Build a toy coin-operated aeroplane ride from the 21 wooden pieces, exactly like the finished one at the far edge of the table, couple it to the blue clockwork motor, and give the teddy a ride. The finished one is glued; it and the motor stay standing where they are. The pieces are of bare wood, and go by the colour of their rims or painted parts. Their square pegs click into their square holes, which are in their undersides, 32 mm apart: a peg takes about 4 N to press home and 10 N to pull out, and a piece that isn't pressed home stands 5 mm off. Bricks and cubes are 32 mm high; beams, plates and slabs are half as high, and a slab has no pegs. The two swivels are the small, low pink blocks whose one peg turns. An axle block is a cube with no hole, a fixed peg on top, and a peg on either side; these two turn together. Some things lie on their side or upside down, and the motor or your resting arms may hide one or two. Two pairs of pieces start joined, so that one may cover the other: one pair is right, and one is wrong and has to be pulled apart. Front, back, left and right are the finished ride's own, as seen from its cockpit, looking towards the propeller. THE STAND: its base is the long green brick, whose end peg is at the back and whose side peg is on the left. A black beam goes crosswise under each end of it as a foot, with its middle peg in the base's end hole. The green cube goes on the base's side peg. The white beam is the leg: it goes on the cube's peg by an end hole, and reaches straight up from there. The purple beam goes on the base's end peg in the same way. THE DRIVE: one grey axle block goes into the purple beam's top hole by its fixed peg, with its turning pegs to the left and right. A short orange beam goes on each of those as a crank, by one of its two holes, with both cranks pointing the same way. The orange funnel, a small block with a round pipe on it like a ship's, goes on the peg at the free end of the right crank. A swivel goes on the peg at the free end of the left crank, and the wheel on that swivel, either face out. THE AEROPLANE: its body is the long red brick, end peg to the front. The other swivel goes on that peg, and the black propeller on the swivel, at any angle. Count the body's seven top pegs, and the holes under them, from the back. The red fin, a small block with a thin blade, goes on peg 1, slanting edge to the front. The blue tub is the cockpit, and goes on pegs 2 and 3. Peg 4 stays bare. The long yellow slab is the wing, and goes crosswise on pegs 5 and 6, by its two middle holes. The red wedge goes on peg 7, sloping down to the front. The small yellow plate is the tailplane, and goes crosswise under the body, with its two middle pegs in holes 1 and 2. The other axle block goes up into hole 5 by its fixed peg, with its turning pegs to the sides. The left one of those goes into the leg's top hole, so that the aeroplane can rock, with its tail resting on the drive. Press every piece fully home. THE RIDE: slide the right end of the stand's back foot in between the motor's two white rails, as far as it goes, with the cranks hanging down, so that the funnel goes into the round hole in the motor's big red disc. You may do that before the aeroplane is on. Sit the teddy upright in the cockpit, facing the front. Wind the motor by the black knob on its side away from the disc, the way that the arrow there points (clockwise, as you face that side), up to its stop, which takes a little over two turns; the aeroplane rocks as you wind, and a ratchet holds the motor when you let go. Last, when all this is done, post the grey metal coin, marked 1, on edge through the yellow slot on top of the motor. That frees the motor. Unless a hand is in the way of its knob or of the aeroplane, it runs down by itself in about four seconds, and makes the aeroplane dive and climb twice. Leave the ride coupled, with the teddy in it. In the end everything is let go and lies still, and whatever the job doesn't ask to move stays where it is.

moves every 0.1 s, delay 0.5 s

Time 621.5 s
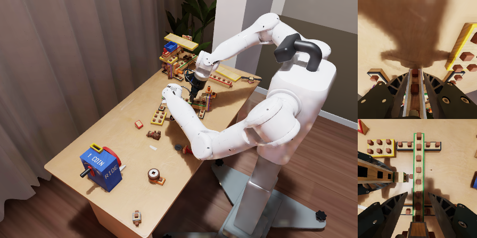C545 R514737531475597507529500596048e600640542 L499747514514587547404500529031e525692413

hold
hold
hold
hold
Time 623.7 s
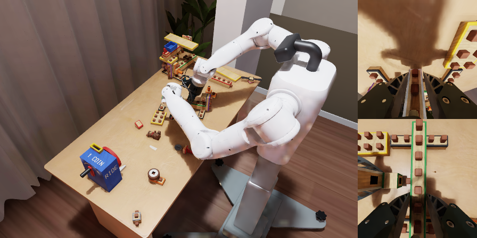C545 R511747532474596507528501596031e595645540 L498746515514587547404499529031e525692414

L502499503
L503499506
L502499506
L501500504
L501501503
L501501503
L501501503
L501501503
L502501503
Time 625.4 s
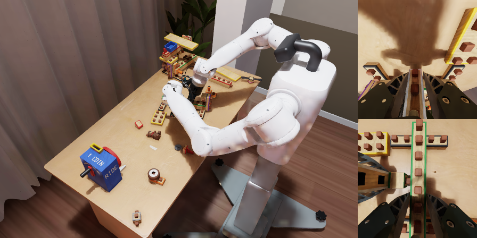C545 R511747532474596507528501596031e595645540 L498745518513587547404499529031e525691417

L503500502
L503500502
L503500502
L503499502
L502499501
L502499501
L502499501
L502499501
L502499501
L502499501
L502499501
L502499501
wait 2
L500500499
L499500497
L500500497
L499500496
L499500498
L498501499
L498501499
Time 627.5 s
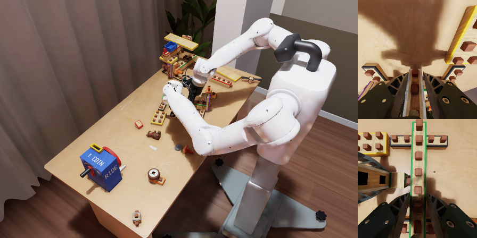C545 R511747533474596507529500596031e595645540 L499746519514587547404499529031e526691418

L498501500
L498501501
L499500502
L499500503
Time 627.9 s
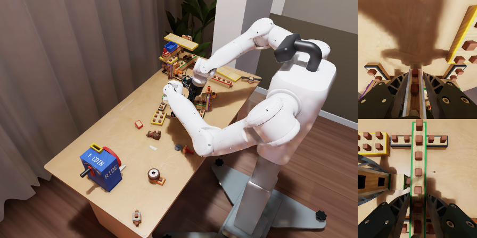C545 R511747533474596507529500596031e595645540 L500745519514587548404500529031e527692417

L499500503
L499499502
R500500498
R500500498
R500500497
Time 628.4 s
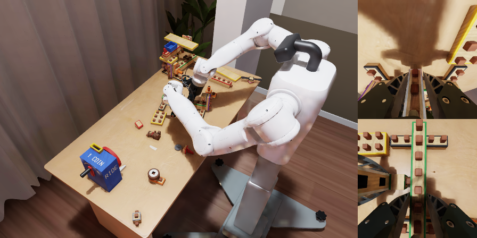C545 R511747533474596508529500596031e595645540 L500746519514587547404500529031e527692418

R500500497
R500500498
R500500498
R500500497
R500500497
R500500498
R500500498
R500500497
R500500497
R500500497
R500500497
R500500497
R500500497
R500500497 L500500500501500502490
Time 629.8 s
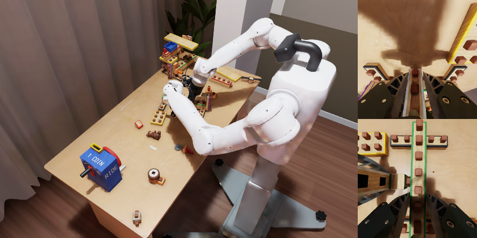C545 R511747533474596508529500596031e596645540 L499746519514587547404500529031e527691418

R500500497 L500500499501500504490
R500500497 L500500499501500504490
R500500497 L500500499501500505490
R500500497 L501500499500500499490
R500500497 L502501499498500493490
R500500498 L501501500498500492490
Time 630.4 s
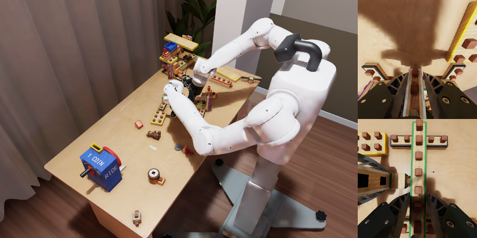C545 R511747533474596508529500596031e596645540 L499745520512587548404497529031e527692418

R500500498 L500501501499500495490
R500500498 L499501501499499496490
R500500498 L498501501499499495490
R500500498 L498499501500500500490
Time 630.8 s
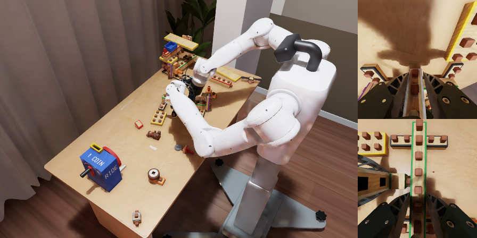C545 R511747533474596508529500596031e596645540 L499745520509587548404494529031e528693417

R500500498 L498498502501500504490
R500500498 L499498501502500507490
R500500497 L501499499502499507490
R500500497 L502500498501499503490e508508496
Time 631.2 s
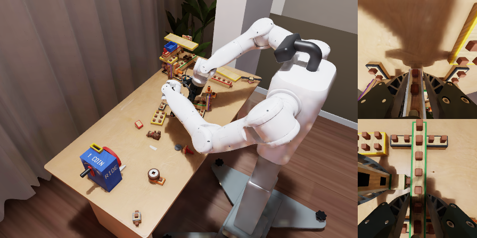C545 R511747533474596508529500596031e596645540 L500746519518587546404504529031e526690419

L502501499500500499490e505503502
L501502500
L499503499
L499502499
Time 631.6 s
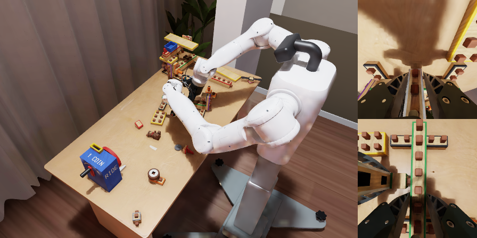C545 R511747533474596508529500596031e596645540 L499745520514587547404500529031e526691419

L499502499
L499502498
L499502498
L499502498
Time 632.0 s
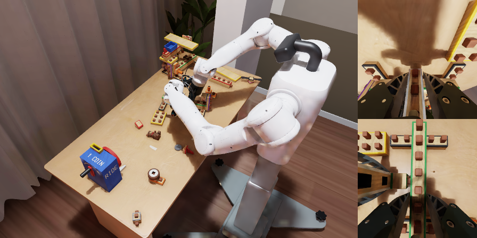C545 R511747533474596508529500596031e596645540 L500745520513587548404498529031e528692419

L499502498
L499502498
L499502498
hold
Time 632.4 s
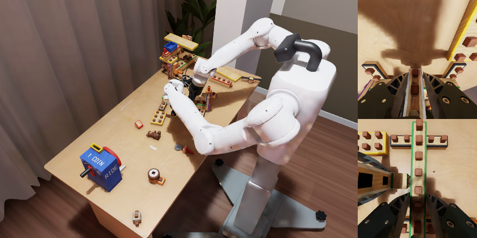C545 R511747533474596508529500596031e596645540 L500745520513587548404499529031e528692419

hold
L500501501
L501500503
L501500504
L501500504
L501500505
L502500505
L502499505
L502499505
L502499504
L502499504
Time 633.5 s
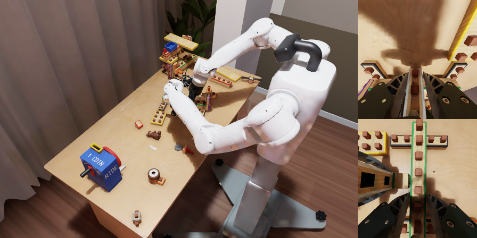C545 R511747533474596508529500596031e596645540 L500745521514587548404499529031e528691420

L502498504
L502498504
L502498504
L502498504
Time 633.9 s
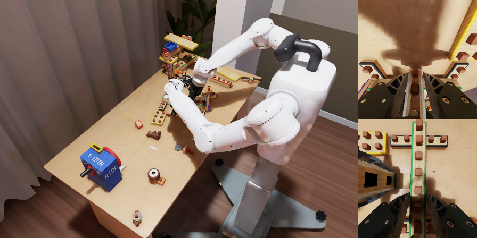C545 R511747533474596508529500596031e596645540 L500746522514587547404500528031e528691421

L502498504
L502498504
L502498504
L502498504
L502498504
L502498504
L502498504
L501499502
L500500500
L500500500500500500519
L500500500500500500519
L500499501500500500517
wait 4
R500500500500500500519
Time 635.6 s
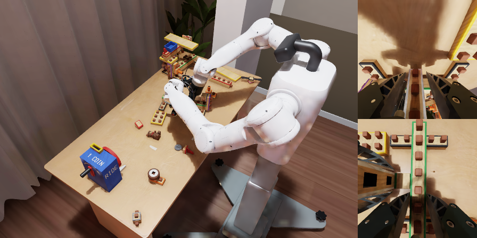C545 R511747533474596508529500596031e596645540 L500746522514587547404500529047e528691421

R500500500500500500519
R500500500500500500516
R499498506
R498498506
R499499505
R499499503
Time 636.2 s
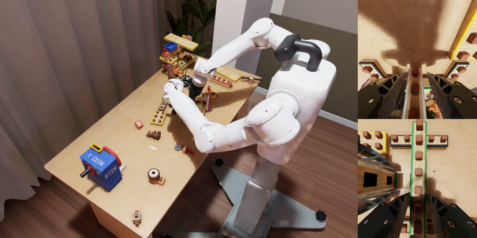C545 R511748532474596507529501596039e595645540 L500746522514587547404500529049e528691421

L499493496
L498487492
L495479488
L495476485
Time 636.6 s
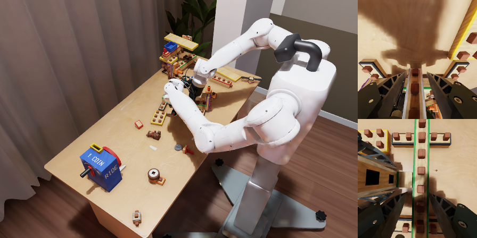C545 R511748532474596506529501596048e595645540 L500746522514587547404500529049e528691421

L493471484
L493468482
R503489499 L494468488500500501482
R506478499 L495470494500500501482
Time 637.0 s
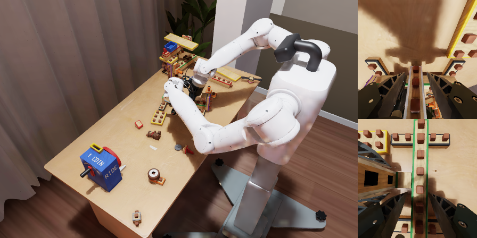C545 R511748532474596507529501596048e595645540 L500742520514587547404500529049e527691419

R497468508500499503500 L497474499501504504489
R488463520501499505500 L497476500502508507500
R479471528502499505500 L499481500504515512500
R475480531501499505500 L499485499505520516500e485489487
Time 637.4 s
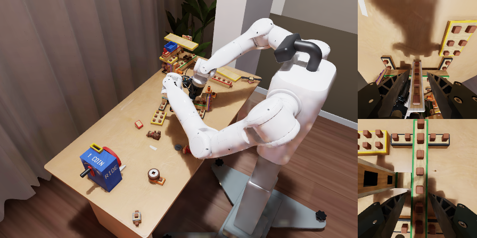C545 R511747532475596507529500596048e596644540 L499730514515587547404501528045e522690413

R478489526501499504500 L500488499505521517500e483488485
R483492520 L499488498504522518500
R497497509505492500500 L503488499504523517500
R508499504510484498500 L504489500504522517500
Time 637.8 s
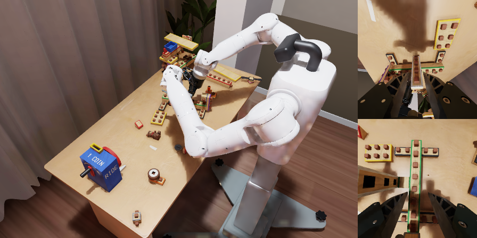C545 R510736537471595508527500596048e599640542 L498720513513587548407494537032e518687412

R517503499512479495500 L506491500505522517500e487488487
R520503500513476494500 L508491499505522517500e487487485
R520503500514475494500 L508493497504522517500
R521503501515476494500 L509494499504522517500
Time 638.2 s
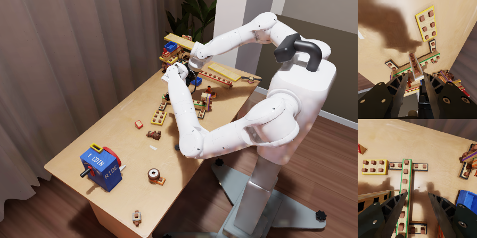C545 R502731547467594510524498597048e597638541 L499715513508586551427470562032e513683407

R521503501514476494500 L510496500504522517500
R521503500514476495500e503479499 L511496500505523517500
R521503501514476495500e503478498 L511497499505523517500
R521502501515475494500 L511498499504522517500
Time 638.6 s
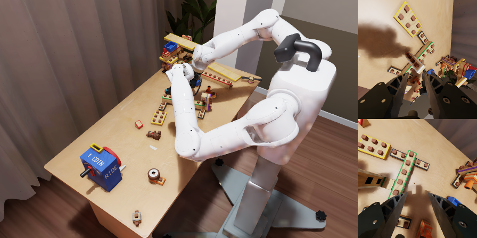C545 R508732548468593518493479597048e599635542 L502712513505584555460452578032e509679403

R520502501515475494500 L512498499504522516500
R521503500514475494500 L512498499505522516500
R521504500514476494500 L511500499505522517500
R521503500515476493500 L512501499504522517500
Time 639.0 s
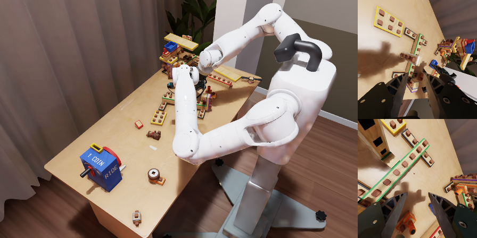C545 R516733550467590527459461582048e601628542 L506710514504580559500441581032e507677399

R521503500515476493500 L513500499504522516500
R521503500514475494500e501488496 L512500499504523516500
R521504501514475494500e500489497 L512501499504522517500
R522504501514476494500 L512501499504522517500
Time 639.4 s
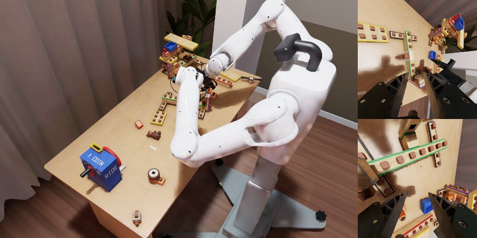C545 R523734551462586534431450551048e602621541 L511709514505577564539440570032e505675396

R522504501515476494500 L513502499504523516500
R522504501515476494500 L511502499504522516500
R522504502515476494500 L511503498504522516500
R522504502515476493500 L512504499505522516500
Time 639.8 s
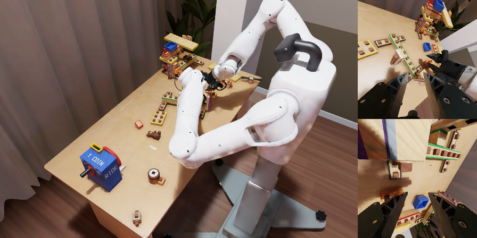C545 R530734552456581538415449511048e601616539 L516709514508574567572450547032e503673394

R523504502515476493500 L510506499504522516500e490478499
R523504502515476494500 L511507498503522517500e488474502
R523505503516476494500 L504506498503518515500
R524506502516476493500 L503507498503515512500
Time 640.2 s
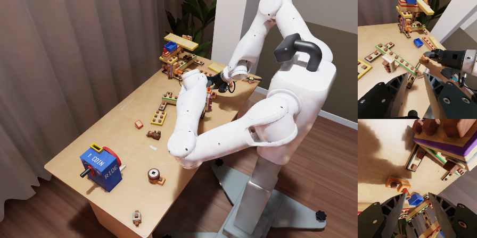C545 R537735552449577538414455475048e599612537 L520710514512572568591465521032e502671393

R523506501514477493500 L501512499502509508500
R522506501513479493500 L501518499501505504500
R517505501511483494500 L501522499
R513504501508487496500e491508497 L501524498
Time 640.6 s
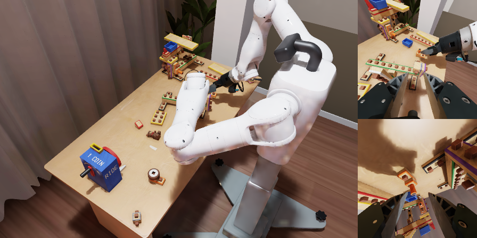C545 R545735554440572535430473434048e591610532 L526712514518570569598490484032e499664393

R508503501504493498500e499505501 L501515499
R506502503 L501506499
R502501501
R502501501
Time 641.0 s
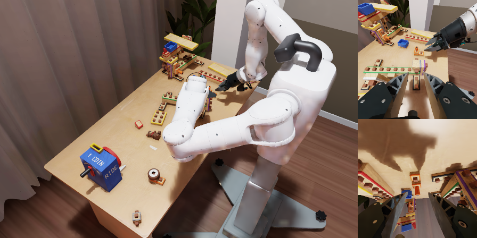C545 R552737554435570529453494412048e583613529 L527717514520570569596500472032e498661393

R502501501
R502501501
hold
hold
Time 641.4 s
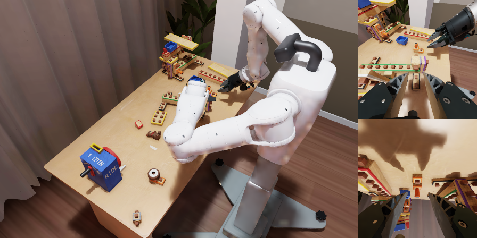C545 R555737554434570527462499408048e581615528 L527722514520570568596500472032e499663394

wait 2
R497511501 L502508507
R495521503501500501500 L505515515
R493527501 L506518516
R494528501 L505516513
R491522502e505520509 L503512510
R489517503e507514508 L502509508
R489510503 L501506504
R491508502 L501504501
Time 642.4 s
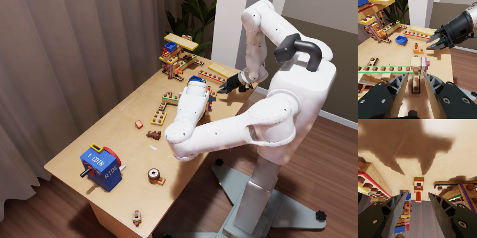C545 R554742556434570528462501408048e580620529 L528725518520570568596500472032e500665397

R495505500
R497503500
R499501499500500501460e507501505 L499501500500500500468
R499501499500500501460e507500505 L499501500500500500468
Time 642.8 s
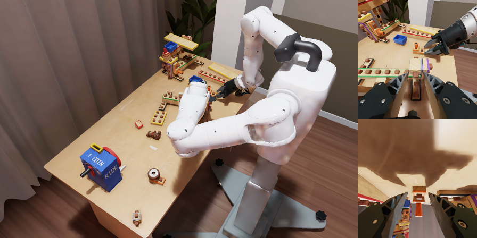C545 R550750557434570528462501408048e581627532 L529729522520570568596500472032e501667402

R499500500499501501465 L500500500499500500482
R498500500499500500470 L500500500499500501488
R499500499500499500470 L500500500500500500488
R499500499500500500470 L500500500500500500488
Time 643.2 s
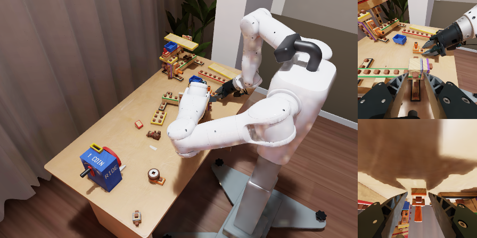C545 R549752557434570528462500408048e581628532 L529729522520570568596500472032e501667402

hold
hold
hold
hold
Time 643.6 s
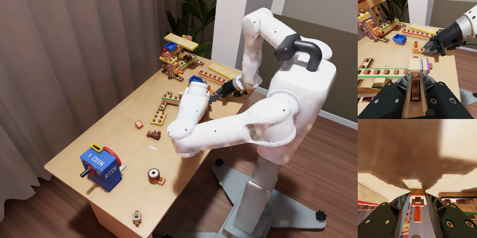C545 R548752558433569528462500408030e583629533 L529729522520571568596500472013e501667402

R500490500
R499480499
R497480499494504498490
R495486497488509495490e520469504
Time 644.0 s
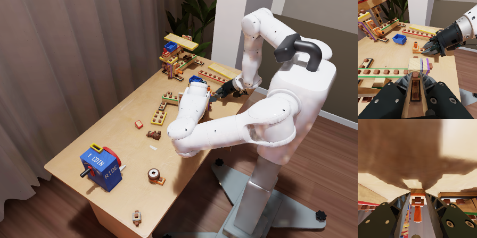C545 R548752558433569528462500408030e583628533 L529729522520570568596500472013e501667402

R492486497483513493490e524468504
R489485496481515493490
R487484495480515493490
R487486495480515493490
R486486496481515493490
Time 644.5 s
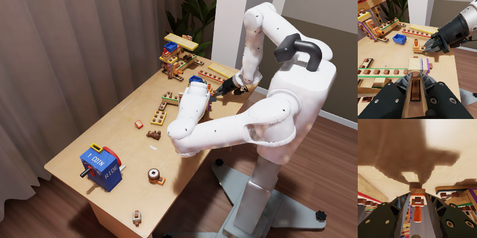C545 R549748556438574526458496409030e585621533 L529729522520571568596500472013e501667402

R487487495481515492490
R487488496481515492490
R488489496480515492490
R489491496480515491490
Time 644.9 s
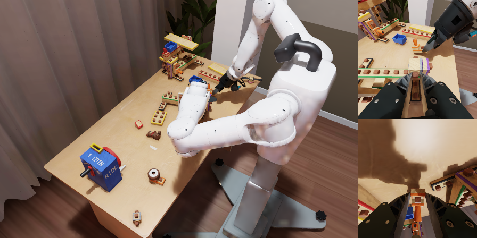C545 R548745552454587514438478425030e592611533 L529729522520571568596500472013e501667402

R490492496481515491490
R490493495481514491490
R490493494480514491490
R490494494480515490490
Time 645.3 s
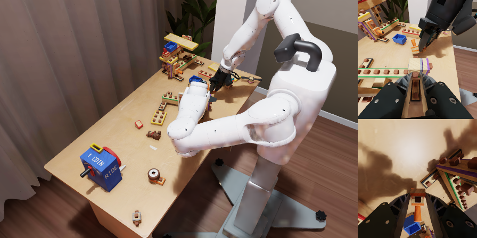C545 R544740549467594495420469449030e595608533 L529729522520571568596500472013e501667402

R492495495481515490490
R492495494481514490490e500530508
R493495494480514490490e506535512
R491494494480515492490
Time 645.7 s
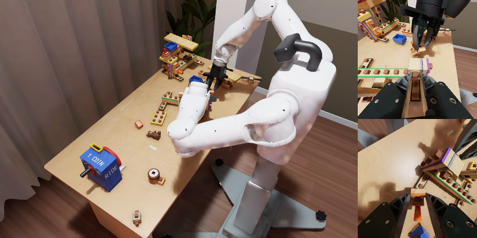C545 R541737545477593472407470479030e593612534 L529729522520571568596500472013e501667402

R493497495483513492490
R495498496486510494490
R496499497489509495490e508526505
R498501500495505497490e507515504
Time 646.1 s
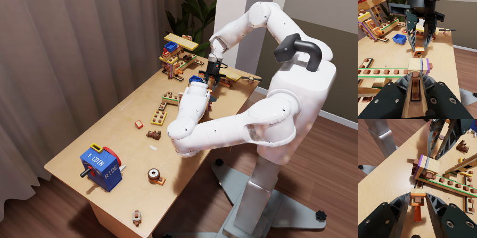C545 R539734542482586453402482503030e589620535 L529729522520571568596500472013e501667402

R498500500
hold
hold
hold
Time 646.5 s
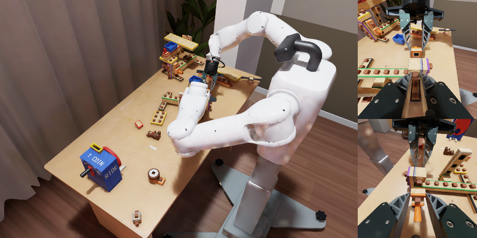C545 R535730538481573434403498526030e591633538 L529729522520571568596500472013e501667402

hold
R499499501508501498490
R500498502516500495490
R500492501521499494490
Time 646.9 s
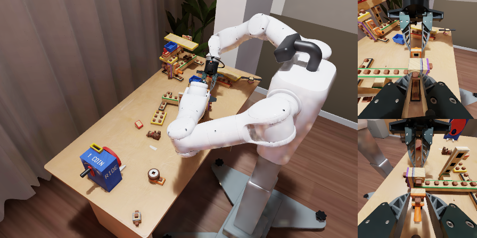C545 R535731538480571433404500528030e592635539 L529729522520571568596500472013e501667402

R499490501522499494490
R500491499518499494490
R500493499515500495490e498473490
R500497499508500498490e502487496
R498497497
hold
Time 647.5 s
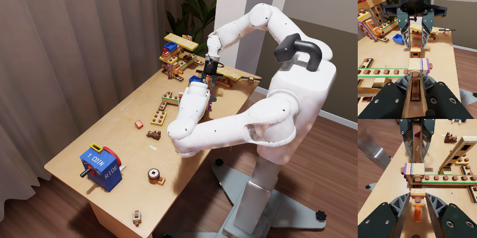C545 R535731540484586451404499530030e591623537 L529729522520571568596500472013e501667402

hold
hold
R500500500492500502490
R500500499484500505490
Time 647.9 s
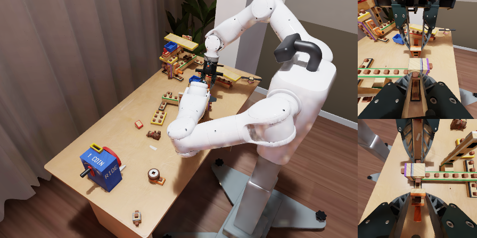C545 R535729540489594467404500529030e590613533 L529729522520571568596500472013e501667402

R501503502480501506490
R502504501478501506490
R502505503482501505490
R502506503486501503490
R501504501492500501490
R500504501
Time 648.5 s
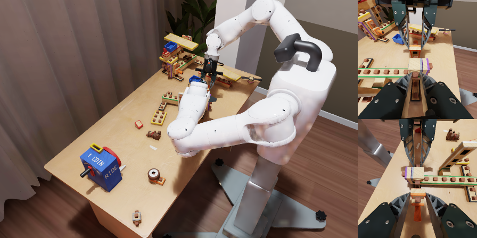C545 R535728538485587452404499528030e592619536 L529729522520571568596500472013e501667402

hold
hold
hold
hold
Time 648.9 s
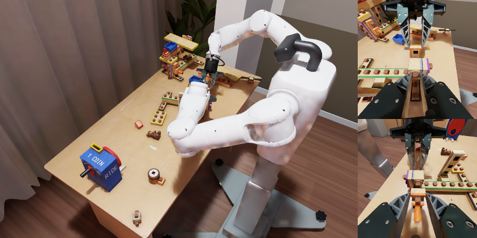C545 R535728538480572433404500529030e594633539 L529729522520571568596500472013e501667402

R500501499505500499490
R499502498511500498490
R499500496513500497490
R499499495512499496490
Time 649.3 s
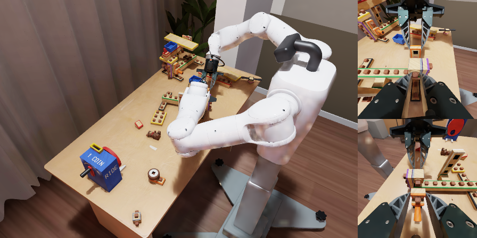C545 R535729539480571433404500529030e593635539 L529729522520571568596500472013e501667402

R499498495507499497490
R498498495
R500500498
R501501498e504500502
R500500499
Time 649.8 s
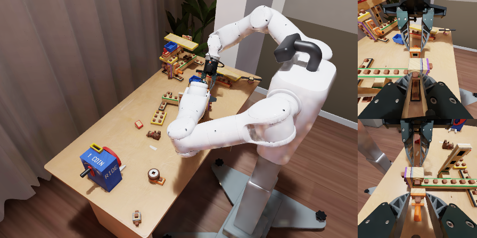C545 R534730538482580443404499529030e593627538 L529729522520571568596500472013e501667402

R499499498
R500500498
R500500498
R499500498
